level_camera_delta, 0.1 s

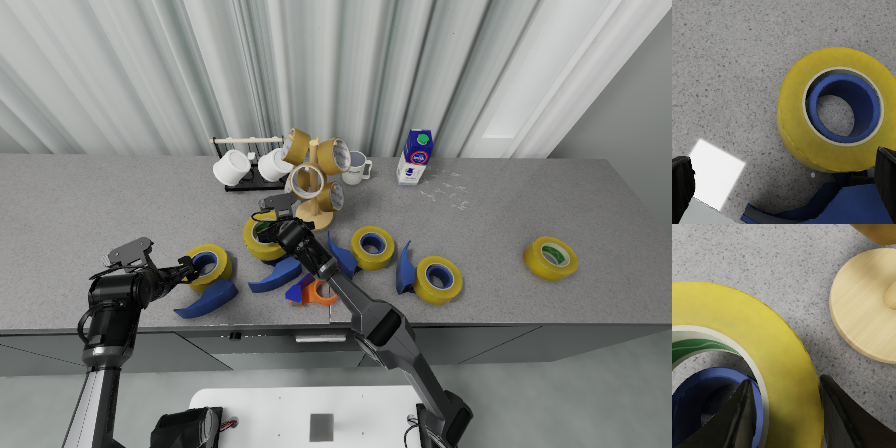R -114 667 454, -21 75 63, 96 2 29, 30. L -362 629 276, -23 83 50, 86 -8 51, 99. Camera 783, 4 82 58, 100 -4 0

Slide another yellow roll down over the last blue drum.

R501517498496500498482 L500500500500500500499
